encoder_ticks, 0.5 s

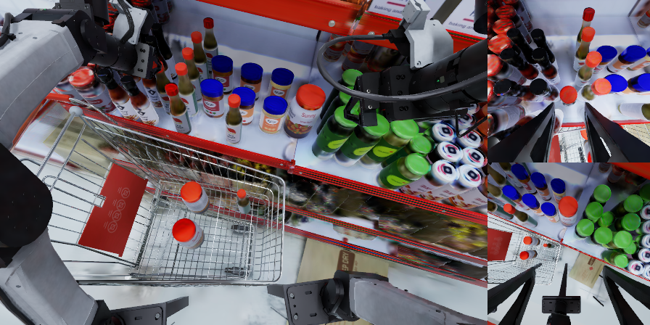R joints -12 78 97 -84 -7 -12, 277 -269 311, 45 2 -89, 2 -100 -1, 98. L joints -5 119 107 -36 13 14, 552 140 191, 62 -29 -73, -41 -91 1, 43. Camera 61 -9 583, 45 -11 -88, -12 -99 6
1915,2931,3153,1095,1974,1916,98,1988,3402,3261,1640,2197,2205,43

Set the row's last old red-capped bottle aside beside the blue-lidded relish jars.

1915,2931,3153,1095,1974,1916,98,1982,3449,3270,1690,2185,2200,43
